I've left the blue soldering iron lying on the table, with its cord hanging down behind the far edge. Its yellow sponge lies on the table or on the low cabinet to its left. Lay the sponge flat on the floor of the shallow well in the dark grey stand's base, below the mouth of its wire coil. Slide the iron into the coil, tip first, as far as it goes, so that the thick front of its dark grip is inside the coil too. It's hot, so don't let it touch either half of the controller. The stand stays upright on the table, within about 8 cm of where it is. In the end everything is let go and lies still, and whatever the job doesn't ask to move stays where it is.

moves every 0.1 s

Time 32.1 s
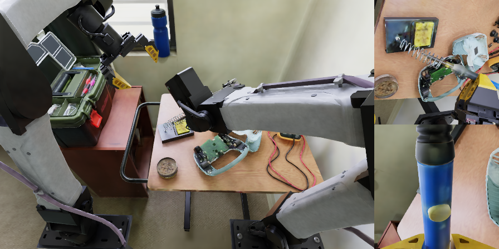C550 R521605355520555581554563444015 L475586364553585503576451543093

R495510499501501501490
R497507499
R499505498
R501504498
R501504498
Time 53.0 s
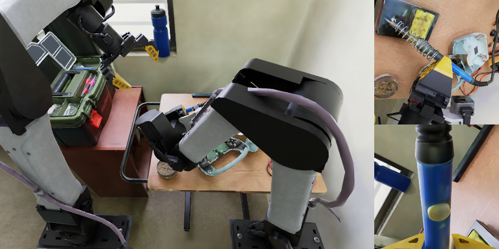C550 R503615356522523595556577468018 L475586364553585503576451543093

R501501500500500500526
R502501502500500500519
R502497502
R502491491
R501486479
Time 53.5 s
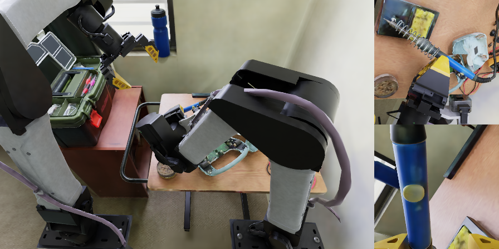C550 R503617354522525594559574467040 L475586364553585503576451543093

R504468475502502502510
R508453476504503505510
R513433485507505510505
R513424491509505511500
R507439498509504512500
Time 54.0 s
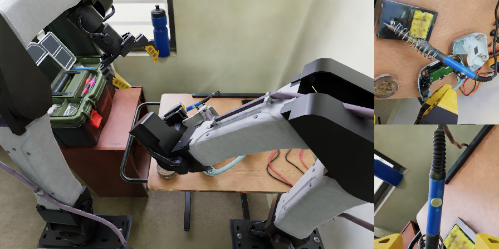C550 R506604345522528594563570465049 L475586364553585503576451543093

R501457502509504511500
R501475503506503507500
R501480503505503505500
R501480503505503505500
R501480503505503505500
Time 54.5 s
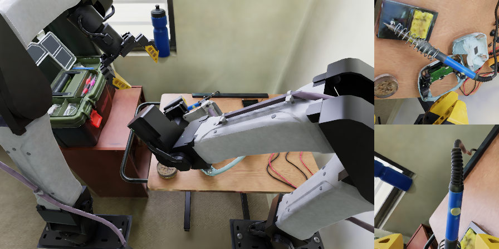C550 R506600345522526594559574466049 L475586364553585503576451543093

R501481502504503504500
R501486502503502503500
R501492501502501502500
R501498501
hold
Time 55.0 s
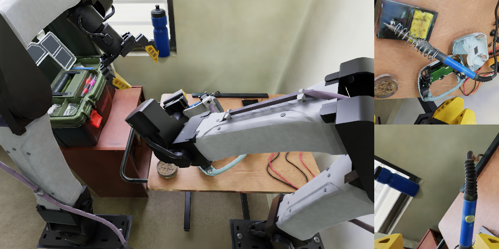C550 R506596345523524594556576467049 L475586364553585503576451543093

hold
hold
hold
hold
hold
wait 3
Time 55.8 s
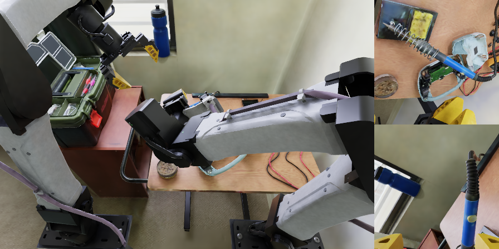C550 R506596345522524595556576468049 L475586364553585503576451543093

hold
hold
hold
hold
hold
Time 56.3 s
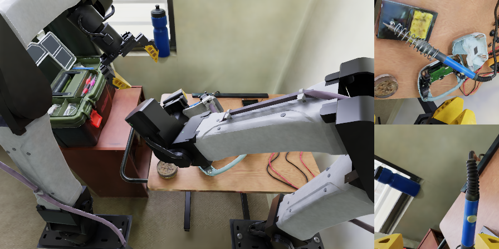C550 R506596345522524595556576468049 L475586364553585503576451543093

done
